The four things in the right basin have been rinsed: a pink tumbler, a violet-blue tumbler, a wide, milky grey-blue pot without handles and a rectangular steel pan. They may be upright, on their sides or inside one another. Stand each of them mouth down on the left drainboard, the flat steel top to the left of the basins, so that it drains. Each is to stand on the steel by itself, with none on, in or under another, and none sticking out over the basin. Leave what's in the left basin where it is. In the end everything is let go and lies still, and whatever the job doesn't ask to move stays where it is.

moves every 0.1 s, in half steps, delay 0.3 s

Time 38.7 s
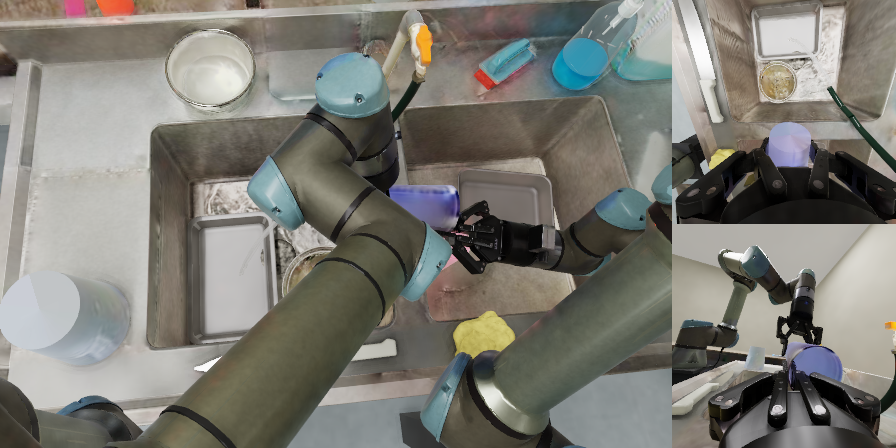C571 R549689311404475509512486598006 L528686320524597494497507600063

R500500500500500500519
R507496500500500500507 L499496498
R512492499 L499490498
R519488498 L500482500
R522486499 L501476502
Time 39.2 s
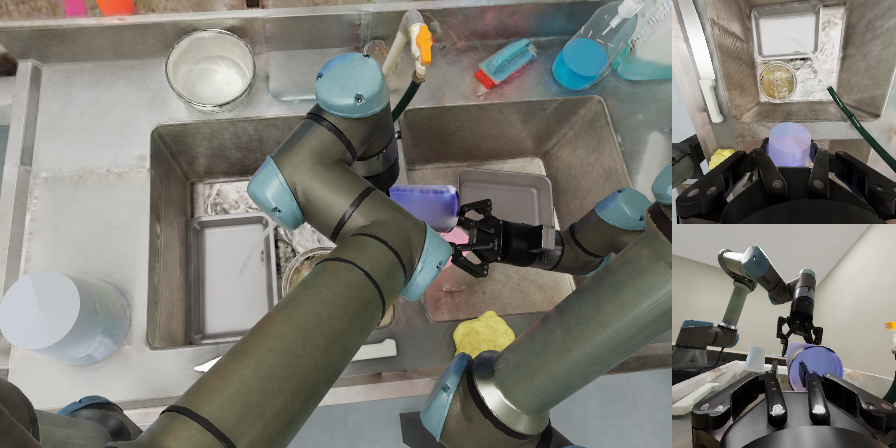C571 R549689311404475509512486598037 L528686320524597494497507600063

R524484499 L501474502
R524484499 L500474500
R524484499 L501474502
R524486499 L501474502
R524484499 L501474502
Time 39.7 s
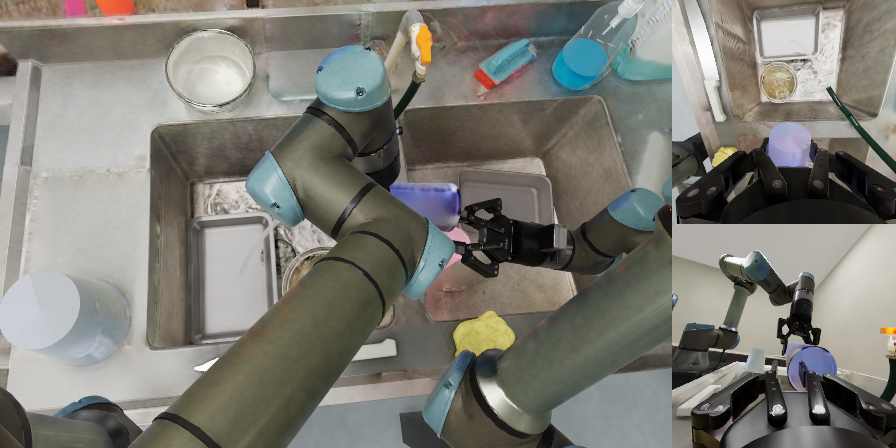C571 R552687310404475508512486598037 L528683320524597494497507600063

R524484499 L500474500
R522486499 L500476500
R520488500 L501478502
R513492500 L501486502
R507496502 L501492502
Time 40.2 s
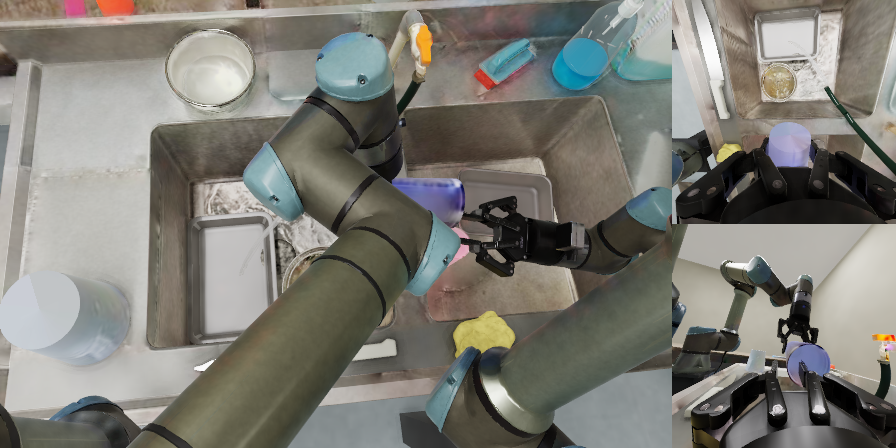C571 R558683310404475508512486598037 L528678320524597494497507600063

hold
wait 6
L482504516500496507490
L430520553500488523490
L352540599498478544490
L273552631494472562490
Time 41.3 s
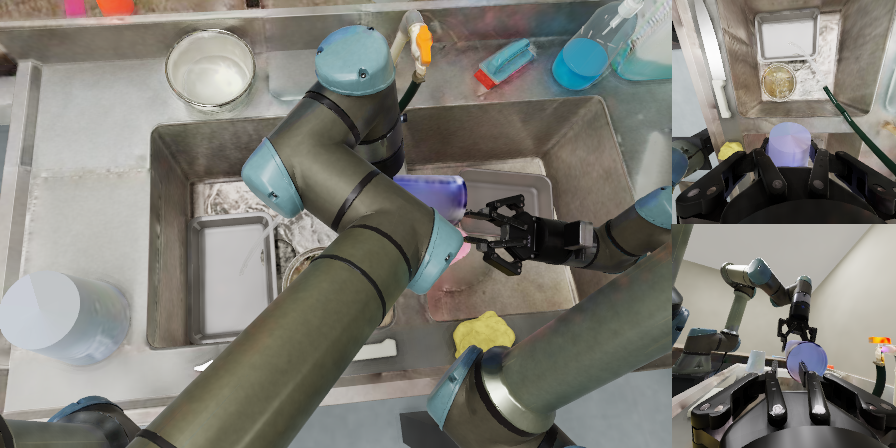C571 R560682310404475508512486598037 L528676320524597494497507600063

L214546635489472576490
L299528586491482552490
L286516569487484552490
L264506555481486554490
L289504549483488548490
